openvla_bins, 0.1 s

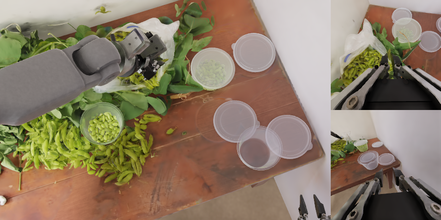R 343 213 1156, -2 -69 73, 100 -2 1, 30. L -10 -126 1253, 45 -9 89, 55 81 -19, 10. Camera 1284, 0 -29 -96

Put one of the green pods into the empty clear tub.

128 128 128 128 128 128 87 133 132 127 127 129 129 18
